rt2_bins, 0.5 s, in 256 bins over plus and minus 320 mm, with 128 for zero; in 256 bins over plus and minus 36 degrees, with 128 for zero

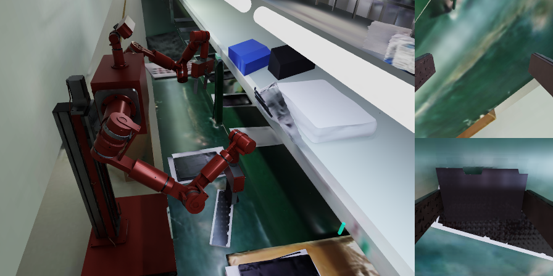R 407 -269 31, -1 0 -100, 8 -100 0, 76. L 359 410 212, -12 -3 -99, -64 -76 10, 94. Camera 184 -1124 925, 12 82 -56, 99 -14 0

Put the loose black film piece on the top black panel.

0 128 133 131 128 128 129 60 128 128 128 128 128 128 0
